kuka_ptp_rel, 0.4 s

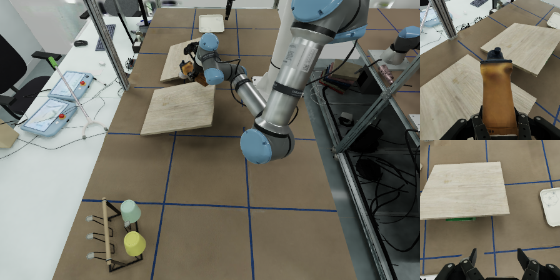R joints 38 -98 149 -101 105 67, 311 -396 290, 16 -2 -99, -10 -99 0, 83. L joints -44 -112 -113 -113 -115 -25, 482 177 244, 24 -40 -89, -75 -66 9, 55. Camera 374 1121 1000, 3 -57 -82, -100 -3 -1

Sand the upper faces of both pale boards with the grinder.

R: PTP_REL {A1 -0.99, A2 1.56, A3 0.40, A4 -2.96, A5 -1.15, A6 4.26}
L: PTP_REL {A1 1.56, A2 -0.53, A3 -0.38, A4 -0.34, A5 -0.23, A6 2.63}
L: GRIP(14.8)
